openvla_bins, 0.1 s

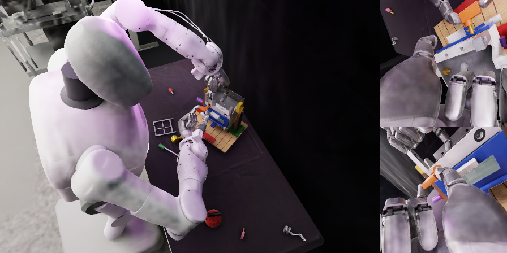R 57 -77 1135, 54 -84 3, 78 49 -38, 30, tips -51 -74 196, -49 -115 197, -27 -77 96, -7 -80 91, 11 -88 81. L 115 -114 1114, -21 87 44, 50 -29 82, 67, tips -57 57 196, -57 136 197, -27 77 97, -6 80 92, 12 87 83. Camera 1063, -1 -56 -83

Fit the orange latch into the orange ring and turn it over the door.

129 127 129 128 128 128 46 128 128 128 128 128 128 128 128 128 128 128 128 128 128 128 128 128 128 128 128 128 183 128 128 128 128 128 128 128 128 128 128 128 128 128 128 128
